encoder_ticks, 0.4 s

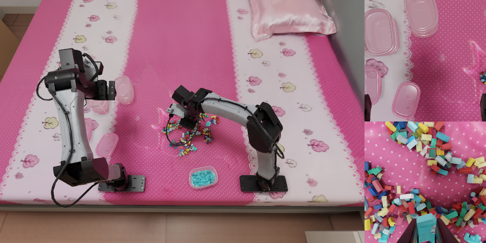R joints 51 113 90 -55 -4 -18, 253 26 99, 7 20 -98, 94 -34 0, 18. L joints 12 77 98 -84 7 11, 275 349 317, 47 -2 -88, 0 -100 2, 98. Camera -183 38 966, 46 1 -89, 0 -100 -1
2633,3336,3072,1417,2005,1838,18,2189,2922,3159,1095,2125,2169,98

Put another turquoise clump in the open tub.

2842,3103,2798,1463,2070,2183,0,2189,2922,3159,1095,2125,2169,98
